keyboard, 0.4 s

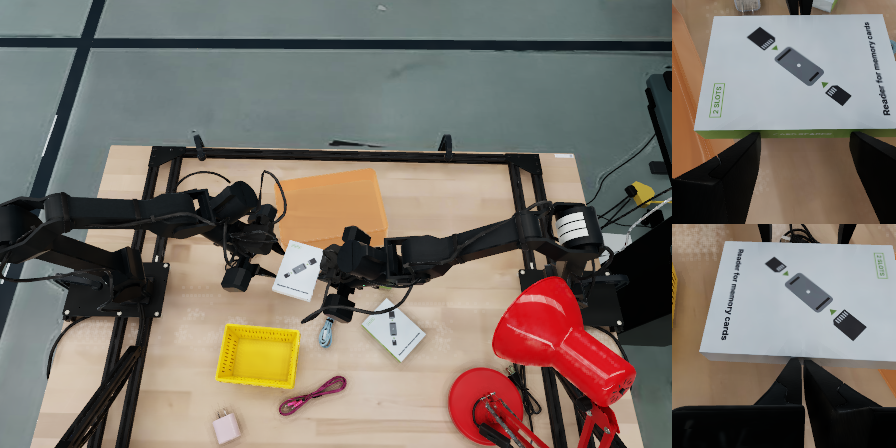R -19 931 323, -69 70 18, 24 -1 97, 0. L -122 929 350, 65 74 -19, -28 -1 -96, 49. Camera 1031, 1 90 43, 100 -1 0

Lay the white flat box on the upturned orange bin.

R> d10 r8 w21 L> d10 r8 w19 q1
